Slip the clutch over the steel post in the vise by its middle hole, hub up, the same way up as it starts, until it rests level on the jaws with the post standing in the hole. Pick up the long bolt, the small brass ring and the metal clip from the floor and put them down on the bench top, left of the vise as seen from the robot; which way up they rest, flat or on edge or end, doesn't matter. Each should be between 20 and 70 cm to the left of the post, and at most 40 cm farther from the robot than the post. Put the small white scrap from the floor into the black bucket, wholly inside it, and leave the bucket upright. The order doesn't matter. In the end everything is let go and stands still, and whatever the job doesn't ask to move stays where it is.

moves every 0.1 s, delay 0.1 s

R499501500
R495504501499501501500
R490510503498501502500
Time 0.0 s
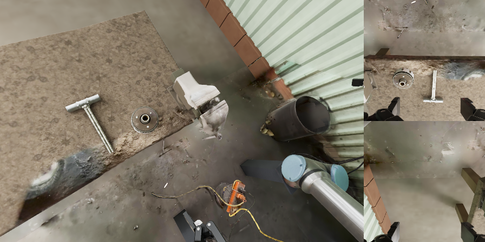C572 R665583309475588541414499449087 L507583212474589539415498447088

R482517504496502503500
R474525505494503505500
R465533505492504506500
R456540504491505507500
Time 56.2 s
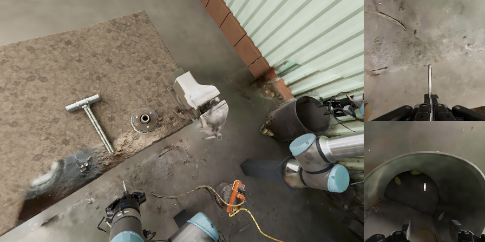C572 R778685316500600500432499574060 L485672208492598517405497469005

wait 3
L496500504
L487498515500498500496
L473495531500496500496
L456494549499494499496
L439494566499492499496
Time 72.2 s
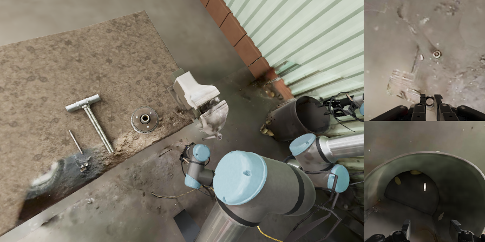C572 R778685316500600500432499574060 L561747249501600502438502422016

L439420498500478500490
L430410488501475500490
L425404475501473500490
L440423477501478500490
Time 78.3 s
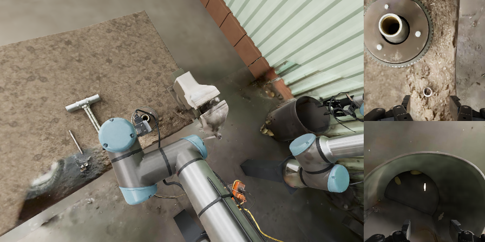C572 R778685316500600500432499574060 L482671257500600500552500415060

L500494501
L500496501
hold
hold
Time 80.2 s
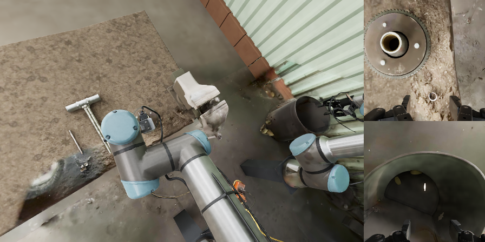C572 R778685316500600500432499574060 L485668262500600500537500407060

L529487547500549500500
L530487547500550500500
L531487545500548500500
L529488540500544500500
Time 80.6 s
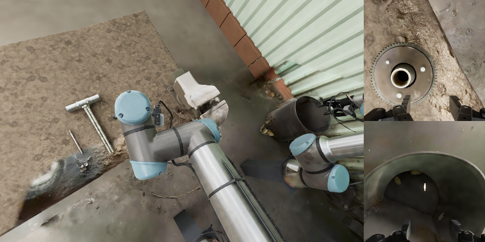C572 R778685316500600500432499574060 L492665274500600500493500400060

L525490534500537500500
L520492525500528500500
L513494517500518500500
L508496510500511500500
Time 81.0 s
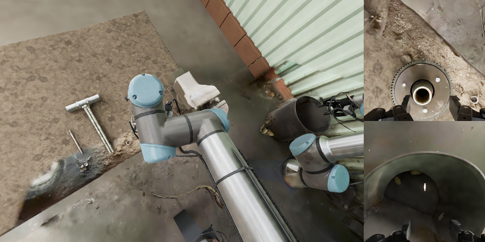C572 R778685316500600500432499574060 L497663281500600500465500406060

L504497506500506500500
L502498503
L502498502
L501499501
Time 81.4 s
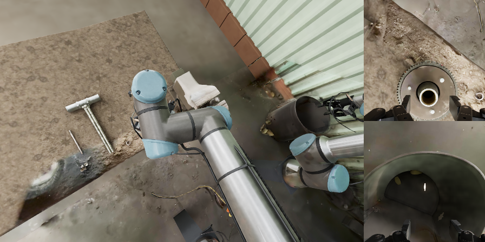C572 R778685316500600500432499574060 L498663282500600500460500408060

hold
hold
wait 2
L500503500500499500492
L500506500500499500492
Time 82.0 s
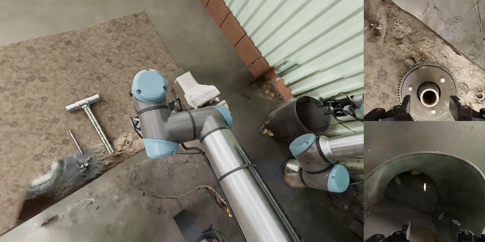C572 R778685316500600500432499574060 L498663282500600500460500408060

L500508500500499500492
L500510500
L500511499
L500509499
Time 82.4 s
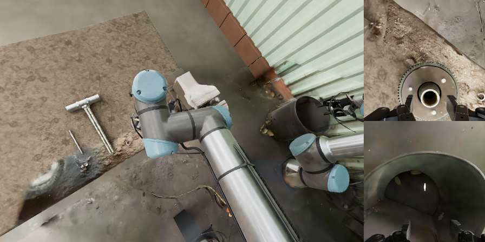C572 R778685316500600500432499574060 L498664283500600500460500408053

L500508499
L500508499
L500508499
L500508499
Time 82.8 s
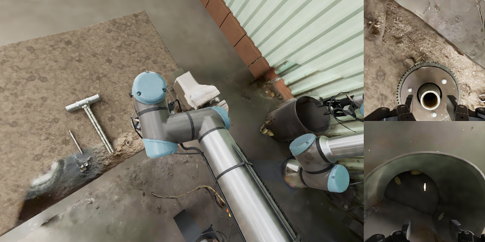C572 R778685316500600500432499574060 L498666283500600500461500408053

L500507499
L500507499
L500506499
L500506499
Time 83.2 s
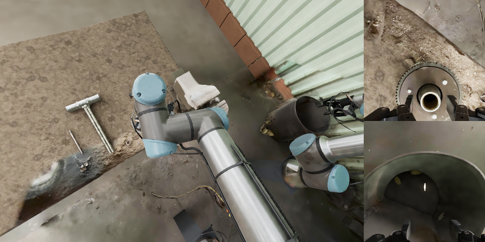C572 R778685316500600500432499574060 L498667283500600500461500408053

L500506499
L500506499
L500506499
L500506499
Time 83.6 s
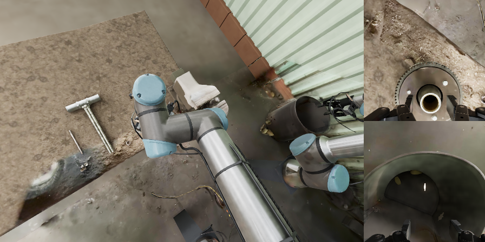C572 R778685316500600500432499574060 L498668283500600500461500408053

L500506499
L500506500
L500505500
L500505500
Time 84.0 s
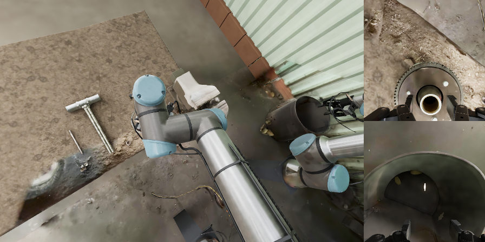C572 R778685316500600500432499574060 L498670283500600500461500408053

L500504499
L500503499
L500503499
L500502499
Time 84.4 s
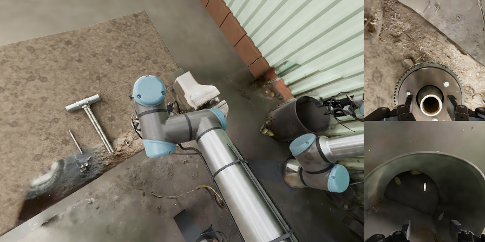C572 R778685316500600500432499574060 L498670283500600500461500408053

hold
hold
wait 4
L500499500500500500460
L500499500500500500460
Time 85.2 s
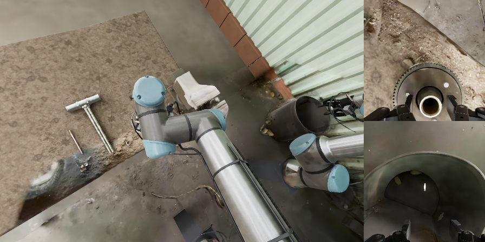C572 R778685316500600500432499574060 L499671282500600500461500408053

L500499500500500500460
hold
L500499500500500500460
L500499500500500500468
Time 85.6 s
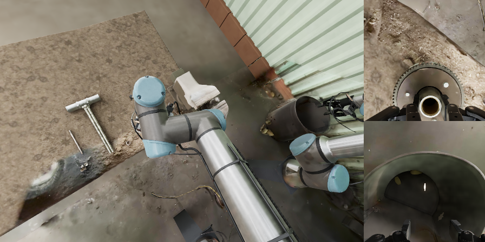C572 R778685316500600500432499574060 L499671282500600500461500408033

L500500500500500500467
L504492503500500500467
L514471510
L529441517
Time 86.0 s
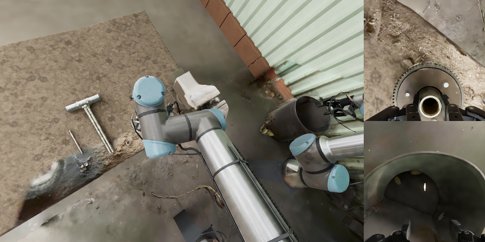C572 R778685316500600500432499574060 L499670282500600499461499408033

L547406523
L562378522
L552397516
L558387509
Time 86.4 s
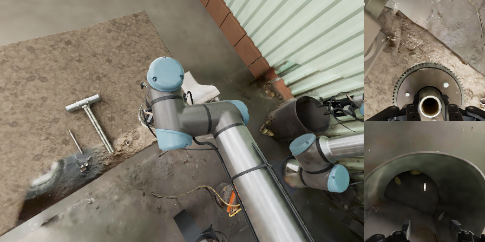C572 R778685316500600500432499574060 L510648288500600499461499408033

L559387500
L547410498
L545414493
L535432491
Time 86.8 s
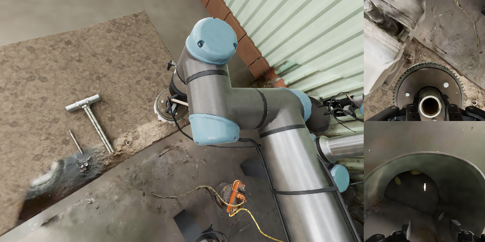C572 R778685316500600500432499574060 L521627288500600499461499408033

L525452493
L516469495
L509482498
L505490499
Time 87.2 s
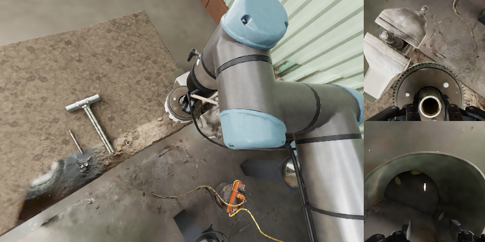C572 R778685316500600500432499574060 L528615286500600499461499408033

L502494500
L501496501
L501497501
hold
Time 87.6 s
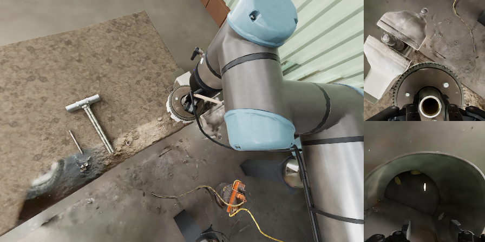C572 R778685316500600500432499574060 L529613286500600499461499408033

hold
hold
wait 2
L520501508
L565501523
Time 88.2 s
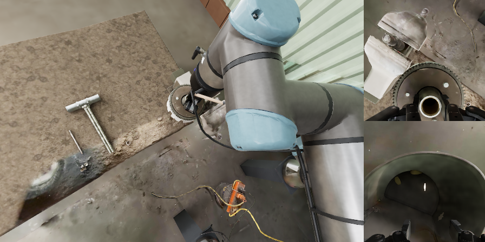C572 R778685316500600500432499574060 L529612286500600500461500408033

L611501535
L603502531
L602502527
L570503516
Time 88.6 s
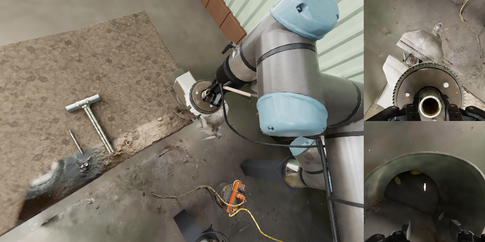C572 R778685316500600500432499574060 L551612294500600500461500408033

L545502509
L525502505
L512502502
L506502501
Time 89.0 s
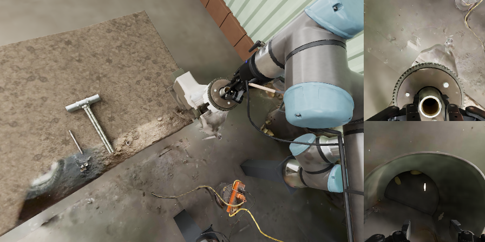C572 R778685316500600500432499574060 L561612296500600500461500408033

L502502500
L501502500
hold
hold
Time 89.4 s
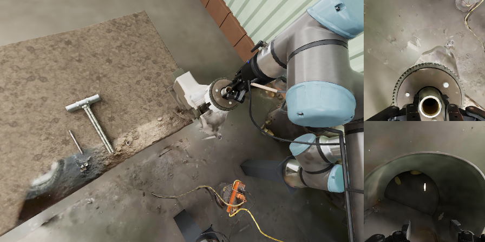C572 R778685316500600500432499574060 L563612296500600500461500408033

hold
L499505500
L499510500
L499510500
L499514500
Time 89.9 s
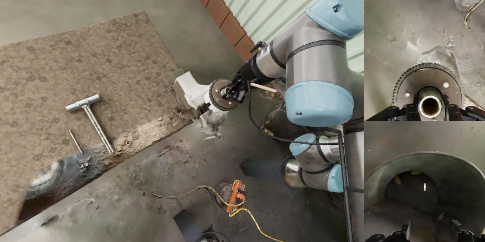C572 R778685316500600500432499574060 L563613296500600500461500408033

L499514500
L499514500
L499514500
L499514500
